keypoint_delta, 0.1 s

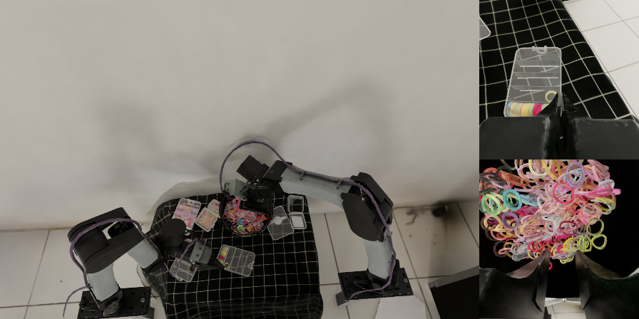R 51 941 400, -33 95 1, 7 1 100, 34. L -74 967 213, 93 24 -28, -29 -1 -96, 1. Camera 993, -1 84 54, 100 2 0

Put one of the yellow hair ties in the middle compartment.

R500500500502500523498500477 L500500500502500505499500496
